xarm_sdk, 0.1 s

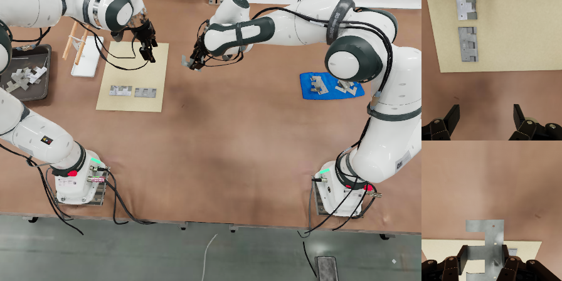R 446 95 146, -1 48 -88, -100 -3 0, 51. L 432 247 209, 1 -16 -99, 100 -1 1, 76. Camera -285 1 1067, 37 0 -93, 4 -100 2
right.set_servo_cartesian([445.6, 95.4, 145.7, -179.9, 28.7, -88.1])
right.set_gripper_position(491)
left.set_servo_cartesian([431.8, 247.4, 208.6, 179.5, 9.4, 89.6])
left.set_gripper_position(730)

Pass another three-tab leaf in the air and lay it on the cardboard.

right.set_servo_cartesian([453.7, 104.7, 136.6, -180.2, 28.4, -89.2])
right.set_gripper_position(307)
left.set_servo_cartesian([449.0, 205.9, 203.6, 180.1, 10.4, 90.7])
left.set_gripper_position(728)
